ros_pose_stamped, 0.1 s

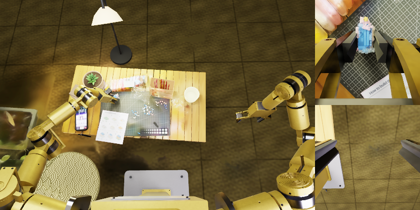R 378 -478 265, -1 -1 -100, 0 -100 1, 91. L 602 256 39, 27 -26 -93, -69 -72 0, 25. Camera 71 -33 1379, 34 1 -94, -1 -100 -2
right_pose: {position: {x: 0.3778, y: -0.4778, z: 0.2647}, orientation: {x: 1.000, y: -0.002, z: -0.006, w: 0.004}}
right_gripper: {position: 0.0910}
left_pose: {position: {x: 0.6019, y: 0.2562, z: 0.0387}, orientation: {x: 0.912, y: -0.365, z: 0.174, w: 0.070}}
left_gripper: {position: 0.0249}

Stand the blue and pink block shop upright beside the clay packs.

right_pose: {position: {x: 0.3776, y: -0.4776, z: 0.2645}, orientation: {x: 1.000, y: -0.002, z: -0.006, w: 0.003}}
left_pose: {position: {x: 0.6018, y: 0.2562, z: 0.0387}, orientation: {x: 0.912, y: -0.365, z: 0.174, w: 0.070}}
left_gripper: {position: 0.0645}
